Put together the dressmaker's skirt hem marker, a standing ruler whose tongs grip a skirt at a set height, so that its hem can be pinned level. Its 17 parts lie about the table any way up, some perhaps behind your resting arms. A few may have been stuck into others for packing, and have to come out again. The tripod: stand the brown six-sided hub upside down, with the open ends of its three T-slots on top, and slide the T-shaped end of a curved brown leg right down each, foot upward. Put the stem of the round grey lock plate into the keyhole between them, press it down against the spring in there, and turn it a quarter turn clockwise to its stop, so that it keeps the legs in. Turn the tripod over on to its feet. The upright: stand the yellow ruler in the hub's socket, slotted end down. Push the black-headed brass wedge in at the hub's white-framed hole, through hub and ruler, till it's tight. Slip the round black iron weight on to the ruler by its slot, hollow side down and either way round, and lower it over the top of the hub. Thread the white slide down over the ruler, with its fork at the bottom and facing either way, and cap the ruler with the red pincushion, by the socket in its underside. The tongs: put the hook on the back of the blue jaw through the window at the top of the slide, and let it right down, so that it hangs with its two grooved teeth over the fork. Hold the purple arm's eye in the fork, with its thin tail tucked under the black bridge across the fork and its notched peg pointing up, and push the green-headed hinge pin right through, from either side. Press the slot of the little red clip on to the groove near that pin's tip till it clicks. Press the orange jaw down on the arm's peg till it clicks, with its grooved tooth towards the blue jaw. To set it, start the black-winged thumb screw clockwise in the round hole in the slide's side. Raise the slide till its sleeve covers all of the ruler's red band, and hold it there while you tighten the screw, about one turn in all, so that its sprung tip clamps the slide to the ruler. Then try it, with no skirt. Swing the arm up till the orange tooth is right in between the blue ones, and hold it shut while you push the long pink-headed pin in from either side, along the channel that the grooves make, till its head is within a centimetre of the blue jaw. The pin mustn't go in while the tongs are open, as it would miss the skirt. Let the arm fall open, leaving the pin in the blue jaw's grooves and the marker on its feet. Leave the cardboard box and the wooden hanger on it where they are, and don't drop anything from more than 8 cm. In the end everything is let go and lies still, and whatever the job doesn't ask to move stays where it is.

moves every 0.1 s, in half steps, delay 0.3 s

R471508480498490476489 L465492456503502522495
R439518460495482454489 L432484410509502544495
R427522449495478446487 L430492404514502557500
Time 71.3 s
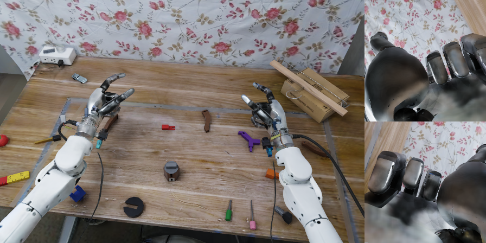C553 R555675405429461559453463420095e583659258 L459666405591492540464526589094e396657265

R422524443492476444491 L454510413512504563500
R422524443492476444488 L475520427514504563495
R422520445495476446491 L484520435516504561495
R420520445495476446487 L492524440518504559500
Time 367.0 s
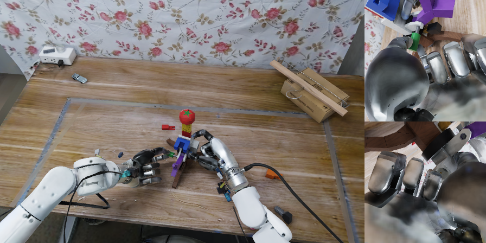C553 R506695369407500536464501407026e580664240 L490700366592501539497600504012e395657262

L506500498
L512498495
L516498493500498500492
L519500491
L523500489
L523498489500500500492
L517500489
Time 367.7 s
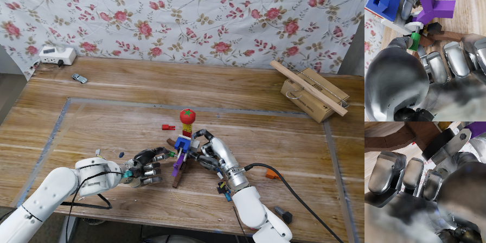C553 R507695369407500537463501407026e580664240 L490700366591502541496600504012e396658261

L510500493
L504500498
L504500498
L504500498
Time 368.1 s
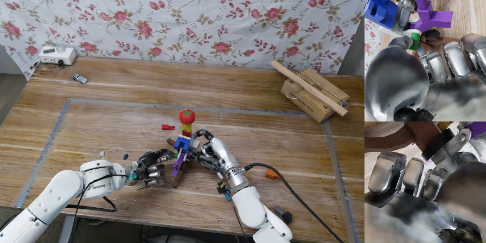C553 R507694369407500536464501407026e580664240 L493700364591502541496600504012e397659261

L504500498
L502500498
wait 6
R500500500500500500533
R500500500500500500533
R502504498500500500519
R510506497
R526508492
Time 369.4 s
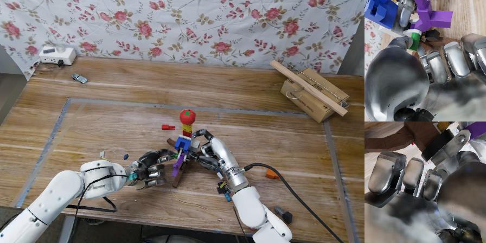C553 R506695369407500536464501407041e580664240 L494700364591502541496600504012e397659261

R539506489
R544506491
R530502496
R524502496
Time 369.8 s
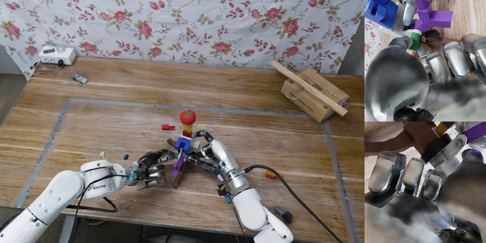C553 R508695367406499535465501406051e581663239 L494700364591502541496600504012e397659261

R524500496
R526500496
R524500496
R522500499
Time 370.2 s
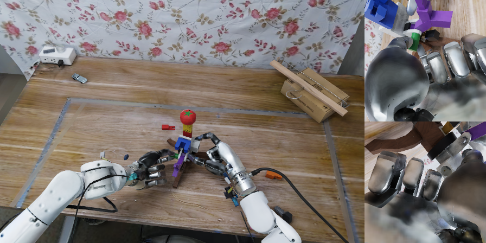C553 R512696366406500535465501406051e584662238 L494700364591502541496600504012e397659261

R522500499
R522500499
R518502501
R512502501
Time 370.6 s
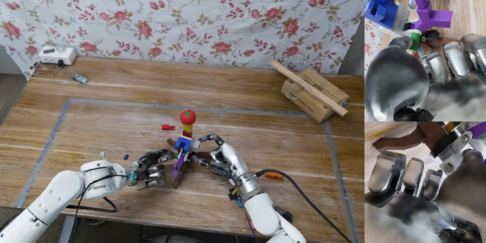C553 R515695364406500535465501406051e585662236 L494700364591502541496600504012e397659261

R510500503
R510500503
R510500503
R510500503
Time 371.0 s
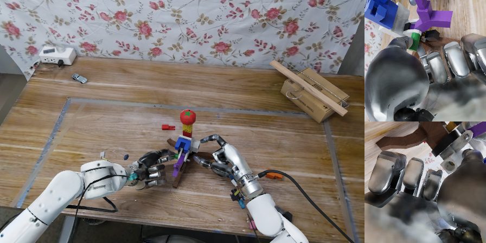C553 R516696364406500535465501406051e586661236 L494700364591502541496600504012e397659261

R506500504
R504500502
hold
hold
hold
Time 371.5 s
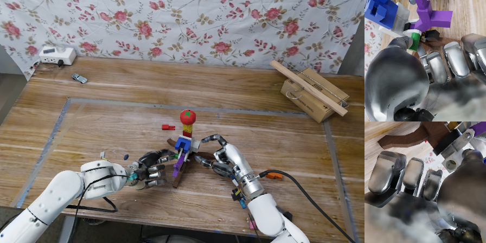C553 R517696364407500536464501407051e586661236 L494700364591502541496600504012e397659261

hold
L500500500500500500526
L502500500500500500526
L500500500500500500516
hold
L484500495
L469500488
L463502488
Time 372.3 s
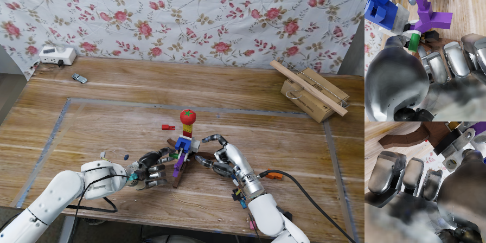C553 R517696364407500536464501407051e586661236 L494700364591502540496600504031e397658260

L476502494
L480502495
L482498495
L480500495
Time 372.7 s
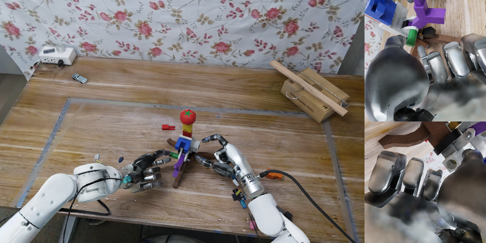C553 R517696364407500536464501407051e586661236 L489700361591502540496600504031e394657258

L482500495e478484497
L482500495e478482497
L482502495
L484502495
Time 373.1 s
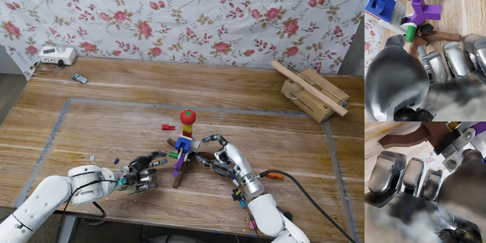C553 R517696364407500536464501407051e586661236 L487700360591502540497600504031e392656256

L488500501
L492498503
L496498502
L496498502
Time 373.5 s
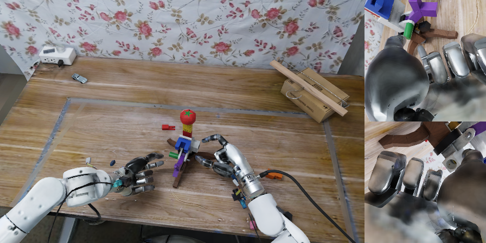C553 R517696364407500536464501407051e586661236 L484700359592502540496600504031e389654256

L496498504
L496498504
L498498504
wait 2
L482494499509512513500
L464488496518526527500
L452482499522534535500
L452482503522534537500
L454482507522534539500
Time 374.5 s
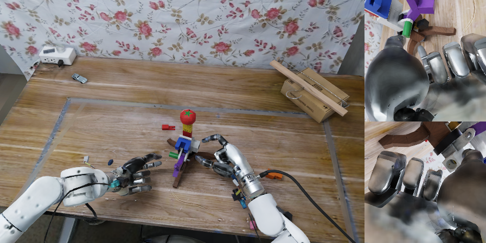C553 R517696364407500536464501407051e586661236 L482700358594506535491599508031e386651257

L458484505522536539500
L467486510524538539500
L471490514524538539500
L481494519522538539505
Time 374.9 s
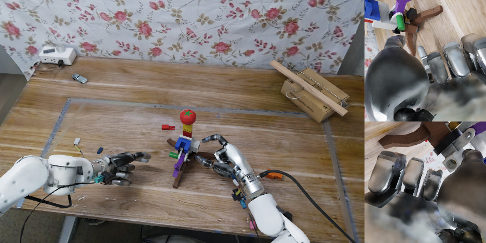C553 R517696364407500536464501407051e586661236 L473697358595527514470591528031e379641264

L488496525522536539505
L500498534522536537500
L510502537522538537500
L523506545522538537500
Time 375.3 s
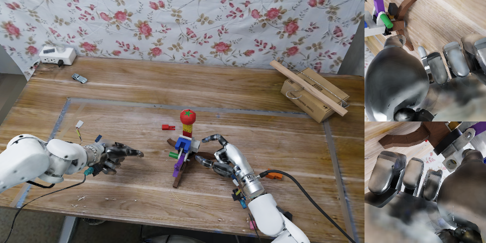C553 R517696364407500536464501407051e586661236 L467696362585552496457574553034e377633272

L531510548522538537500
L540516556522540537500
L546522561520540539500
L554524569522538539500
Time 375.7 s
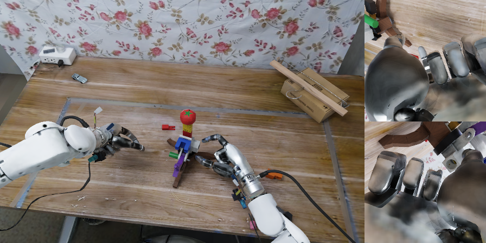C553 R517696364407500536464501407051e586661236 L468698371565575487457551575035e381629284

L561526574522538537500
L563530570520536535500
L559530570518534535500
L558528562516530531500
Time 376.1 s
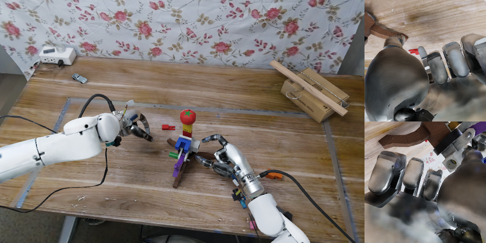C553 R517696364407500536464501407051e586661236 L475702384538591487468526591035e391625300

L554524561516526527500
L552524557516526525500
L548524555514524525500
L530516532507514516500
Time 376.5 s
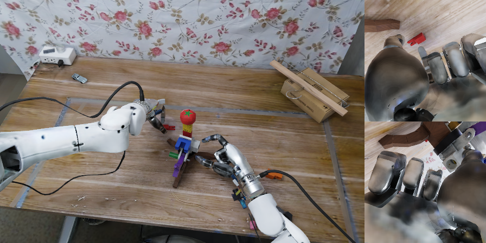C553 R517696364407500536464501407051e586661236 L487709400512599495488507599035e409622313

L515504509502506506500
hold
hold
hold
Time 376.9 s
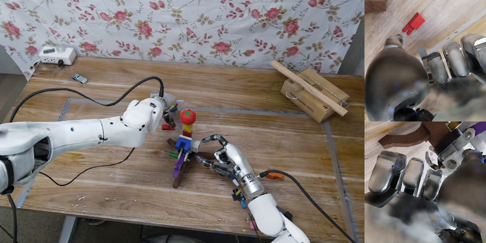C553 R517696364407500536464501407051e586661236 L493712407502600500498500600035e420621317

L476514498500502500500
L452526495500506500500
L446538495
L456544495500502500500
L482542495500502500495
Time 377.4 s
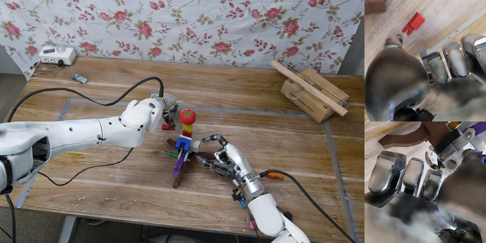C553 R517696364407500536464501407051e586661236 L490713407502600501501499600035e418621316

L490540497498498500495
L502524498500500500492
L512512497500500500494
L508504501500500500474
